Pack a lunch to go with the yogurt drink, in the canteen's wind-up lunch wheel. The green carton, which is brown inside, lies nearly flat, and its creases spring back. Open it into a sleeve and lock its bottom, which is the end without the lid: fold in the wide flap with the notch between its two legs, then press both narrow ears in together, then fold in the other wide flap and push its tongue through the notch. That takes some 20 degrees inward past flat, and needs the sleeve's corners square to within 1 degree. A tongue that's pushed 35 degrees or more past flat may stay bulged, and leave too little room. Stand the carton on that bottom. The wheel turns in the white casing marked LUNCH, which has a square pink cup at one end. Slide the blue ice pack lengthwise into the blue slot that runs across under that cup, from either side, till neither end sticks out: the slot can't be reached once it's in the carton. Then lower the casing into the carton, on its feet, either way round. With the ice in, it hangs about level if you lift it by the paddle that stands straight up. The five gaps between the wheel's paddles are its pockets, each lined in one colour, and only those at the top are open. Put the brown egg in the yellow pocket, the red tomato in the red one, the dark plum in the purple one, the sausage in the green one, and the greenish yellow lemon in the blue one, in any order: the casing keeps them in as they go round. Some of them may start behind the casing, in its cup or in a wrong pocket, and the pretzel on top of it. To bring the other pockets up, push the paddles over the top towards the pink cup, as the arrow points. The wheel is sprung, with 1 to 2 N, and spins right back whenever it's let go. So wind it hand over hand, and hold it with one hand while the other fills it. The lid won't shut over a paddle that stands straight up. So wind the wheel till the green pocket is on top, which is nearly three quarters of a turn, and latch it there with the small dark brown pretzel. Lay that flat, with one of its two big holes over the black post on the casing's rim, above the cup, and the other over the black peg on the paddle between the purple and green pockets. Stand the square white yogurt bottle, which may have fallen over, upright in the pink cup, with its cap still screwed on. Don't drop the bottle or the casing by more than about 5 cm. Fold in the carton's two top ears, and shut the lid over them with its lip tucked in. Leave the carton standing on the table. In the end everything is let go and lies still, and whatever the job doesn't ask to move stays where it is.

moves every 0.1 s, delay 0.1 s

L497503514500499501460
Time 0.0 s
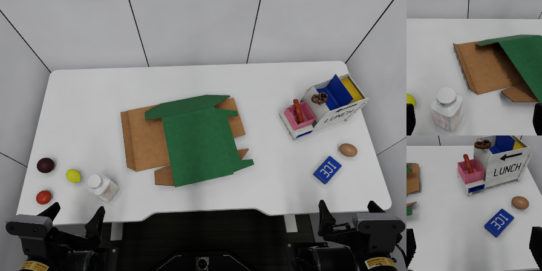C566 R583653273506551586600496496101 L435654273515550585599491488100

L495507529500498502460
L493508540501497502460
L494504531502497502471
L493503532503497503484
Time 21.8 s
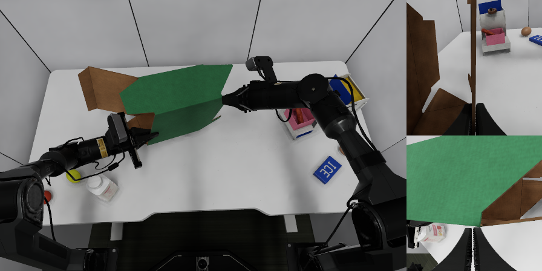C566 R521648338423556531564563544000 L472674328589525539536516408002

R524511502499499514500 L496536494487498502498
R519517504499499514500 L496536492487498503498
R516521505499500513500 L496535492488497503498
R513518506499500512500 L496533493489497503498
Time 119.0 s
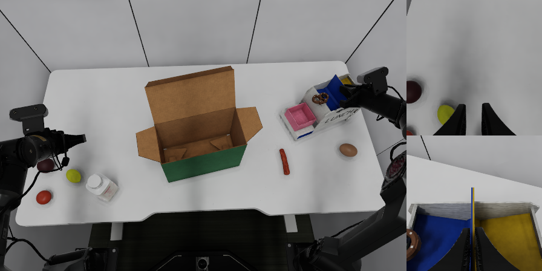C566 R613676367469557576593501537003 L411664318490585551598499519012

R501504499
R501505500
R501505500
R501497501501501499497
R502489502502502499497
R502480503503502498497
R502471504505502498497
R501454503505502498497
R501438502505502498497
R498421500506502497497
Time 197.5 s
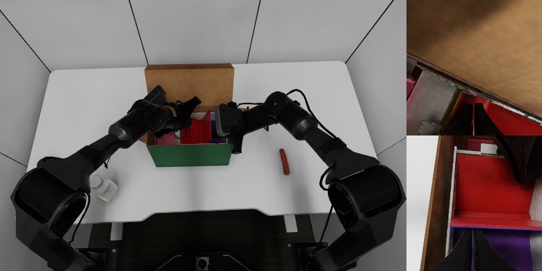C566 R511677327434575504495490599000 L493681343535584542574448542000

R502503498
R502504498
R502504498
R502503498
R502503498
R502504498
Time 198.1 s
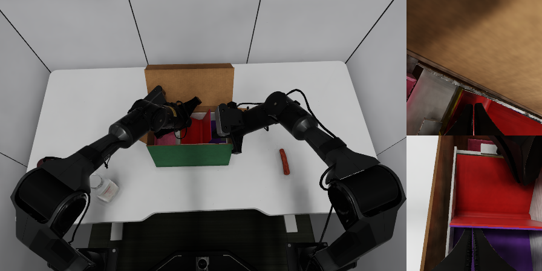C566 R511677327434575504495490599000 L494681343535584542575449542000

R502504498
R502503498
R502504498
R502504498
R502504498
R502503498
R502504498
R502503498 L499478497
R502503498 L498455494
R502503498 L481449487499499500500
R502503498 L465453482498497501500
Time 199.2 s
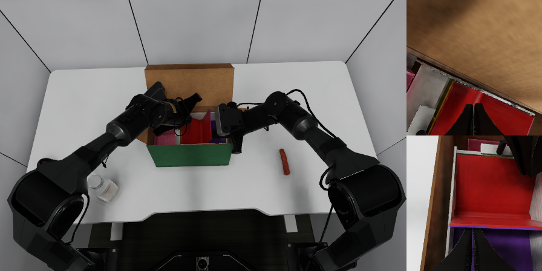C566 R511677327434575504495490599000 L493671341535584541575449542000

R502503498 L457470480496496503500
R502503498 L454483481495495504500
R502503499 L456490481495495504500
R501502499 L469496486496497503500
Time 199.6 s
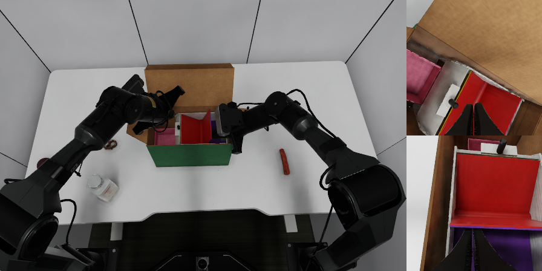C566 R511677327434575504495490599000 L480661335530586540573452548000

R502502499 L470496486496497503500
R501503498 L466495484496497503500
R501503499 L460494481495496503500
R502502499 L470496486496497502500
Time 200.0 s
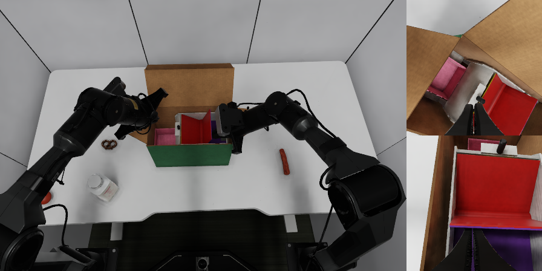C566 R511677327434575504495490599000 L469658331526589538573456553000

R501502498 L470501485496497502540
R501503499 L467505483495497502540
R502503499 L461506480494496503540
R502502499 L473505485496497502538
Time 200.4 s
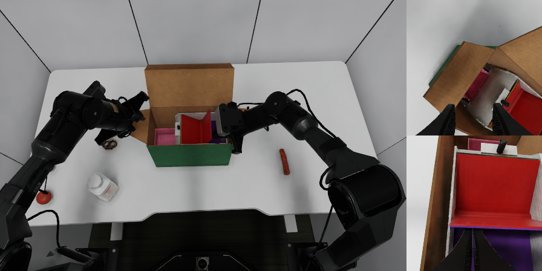C566 R511677327434575504495490599000 L458657327521591536572461558044

R501502499 L474511486496497501524
R501503499 L471517485496497501509
R501503499 L465521483495496502500
R501502499 L476515487496497501500
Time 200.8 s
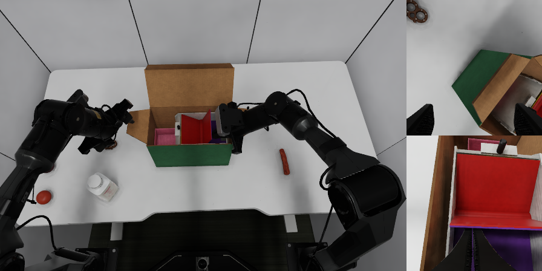C566 R511677327434575504495490599000 L448661322517593533570466563067

R502502499 L477515488497497501500
R502503499 L473518487497497501500
R501503499 L468522484496496501500
R501502498 L478516490498497500500
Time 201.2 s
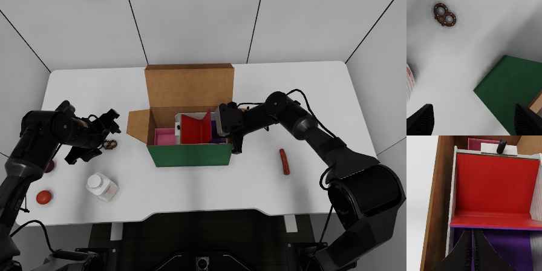C566 R511677327434575504495490599000 L438666317513595529568471567067

R501502499 L478516490498497500500
R501503499 L474518489498496501500
R501503498 L468522486497496502500
R502502499 L477516490498497501500
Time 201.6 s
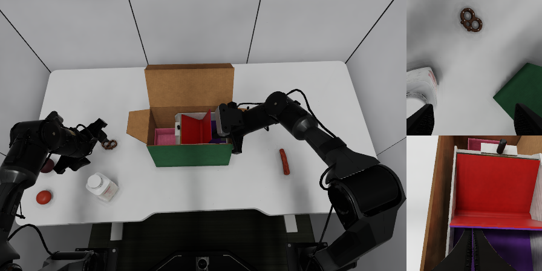C566 R511677327434575504495490599000 L429672313509596525566475571067

R501502499 L476516490498497501500
R501502499 L473518489498496501500
R501503499 L467522486497496501500
R501503499 L477516490499497501500
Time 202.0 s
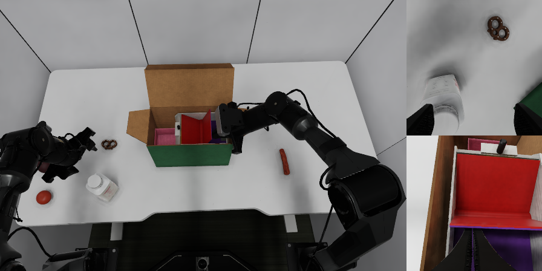C566 R511677327434575504495490599000 L420677308506597522563479575067

R501502498 L477516490499497501500
R501502499 L474519489498496501500
R502503499 L468523486497495502500
R501502499 L477518490497497501500
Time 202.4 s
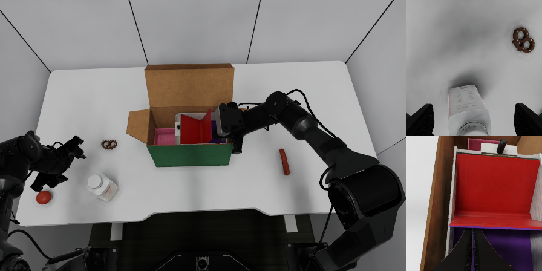C566 R511677327434575504495490599000 L411682304503598520560482578067

R501502499 L476520490497497501500
R502503499 L471522488496497502500
R502502499 L466526484496496502500
R501502499 L476520488497497501500
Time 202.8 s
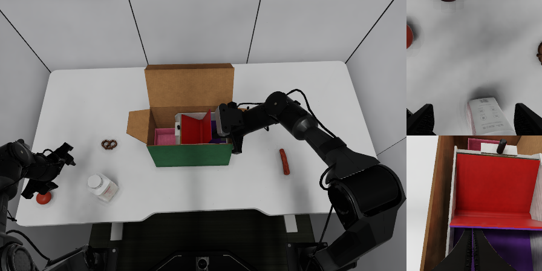C566 R511677327434575504495490599000 L402688301501599517557486581067

R501502499 L475520488496497502500
R501503499 L471522486496496503500
R501503499 L467524484495496503500
R501502499 L474520487496497502500
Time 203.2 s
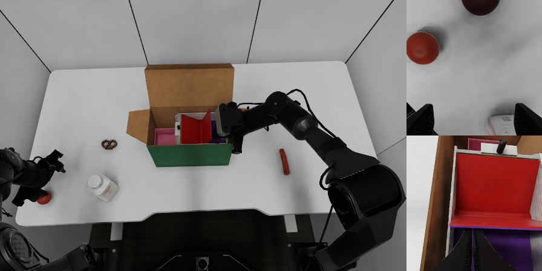C566 R511677327434575504495490599000 L393693297497599513553490584067

R501502499 L479517488497498501500
R501502499 L481516489497498501500
R501503499 L483515489497498501500
R501503499 L485514490
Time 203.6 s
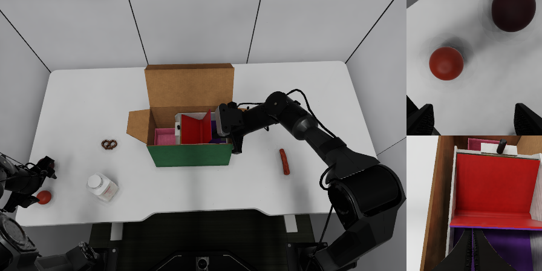C566 R511677327434575504495490599000 L387697294495599510551494586067

R501502499 L488512492498499501500
R501502499 L490511493
R501502499 L492510493
R501502499 L493510493498499500500
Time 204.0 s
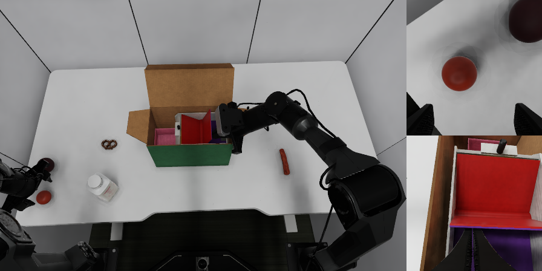C566 R511677327434575504495490599000 L383699293494599509550495586067

R501502499 L493510493
R501502499 L493510493
R501502499 L494508495
L497506496
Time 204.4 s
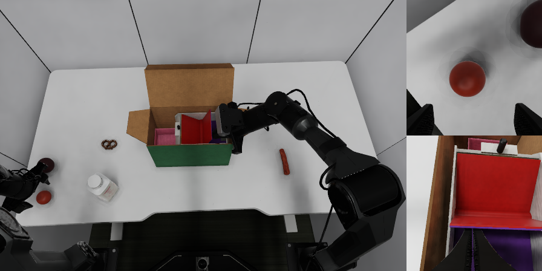C566 R512677327434575504495491599000 L381701292494600508550496587067

L499504497
L499504497
L499504497
L499504497
L500504497
L500504498
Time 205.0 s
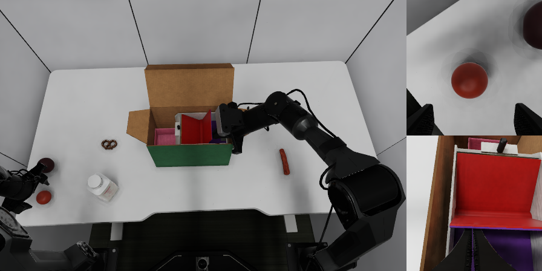C566 R512677327434575504495491599000 L381701291494600508550496587067

L500504498
L501504498
L501504498
L501503497
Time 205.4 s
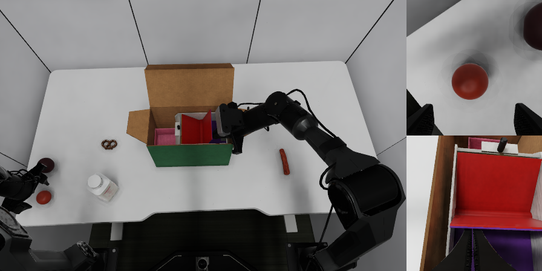C566 R512678327434575504495491599000 L381701292494599508550496587067

L501503497
L501504498
L501504498
L501503497
L501503497
L501503498
L501503498
L501503497
L501503497
L501503498
L501503497
L501503498
L501503498
L501503497
L496517498499499500500
L491531499
L492538500
L495538499
L498531499
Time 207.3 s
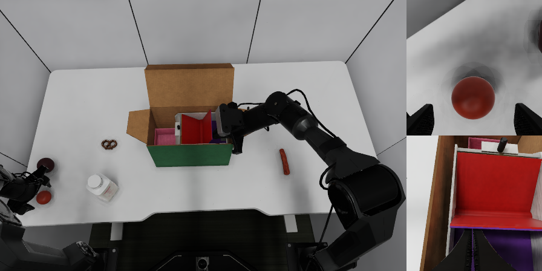C566 R512678327434575504495491599000 L378711292494600507549497587067

L499525499
L500515498
L501508498
L502504497500500500464
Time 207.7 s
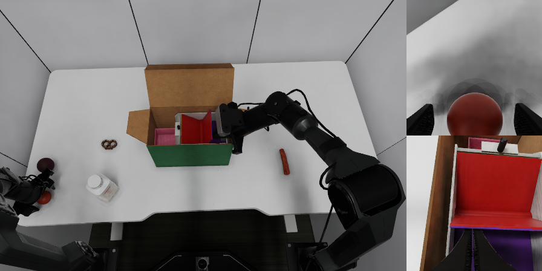C566 R512678327434575504495491599000 L378717292493599507550497587067

L502504497500500499464
L502504497500500499477
L502503497499499499490
L502503497499499499491
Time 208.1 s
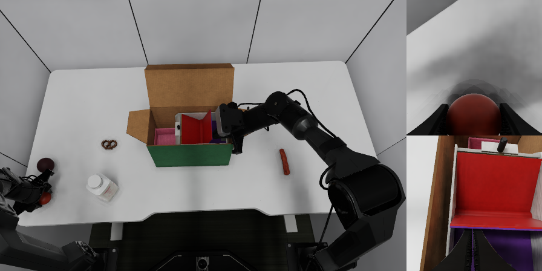C566 R512678327434575504495491599000 L378717292493599507551497586040

L502503497500498499491
L502503497500498499491
L502503497
L502503497
L502491497
L503478496
L503468496
L502462497
L500473498
